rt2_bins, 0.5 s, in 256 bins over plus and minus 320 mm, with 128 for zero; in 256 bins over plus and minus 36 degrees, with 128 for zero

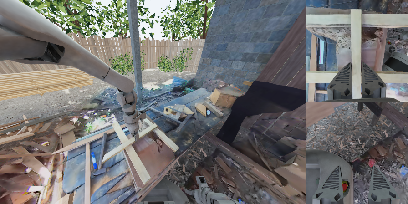R 228 -300 -178, 34 0 -94, 0 -100 0, 119. L 422 143 199, 0 0 -100, -77 -64 0, 39. Base. Camera 46 23 748, 84 -1 -54, -1 -100 1

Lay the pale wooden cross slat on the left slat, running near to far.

0 128 128 128 128 128 128 3 128 128 128 128 128 127 193 128 128 128
